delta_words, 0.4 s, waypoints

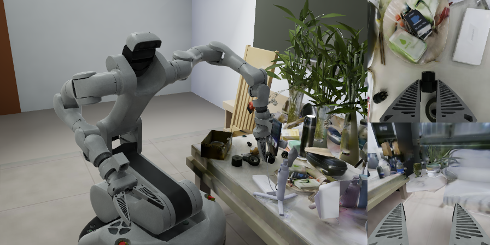R -120 672 997, 62 38 -69, -74 0 -67, 119. L 410 775 1633, 19 98 -3, -87 15 -48, 39. Base. Camera 846, 0 34 94, 100 0 0

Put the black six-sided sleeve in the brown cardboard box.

R right 0 L left 2 tipnear 1 close 6 B500500500
